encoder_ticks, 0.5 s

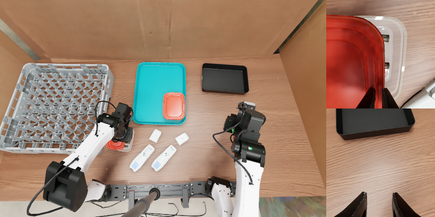R joints -16 57 54 -44 -1 0, 286 -341 234, 68 -22 -70, -29 -96 2, 21. L joints -21 90 60 -60 -1 -12, 250 159 87, -1 1 -100, -17 -99 -1, 8. Camera 54 -33 945, 37 0 -93, -4 -100 -1
1871,2698,2665,1547,2040,2051,21,1814,3072,2731,1370,2037,1915,8

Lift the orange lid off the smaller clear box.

1871,2698,2665,1547,2040,2051,22,1851,3163,2878,1317,2046,1943,5
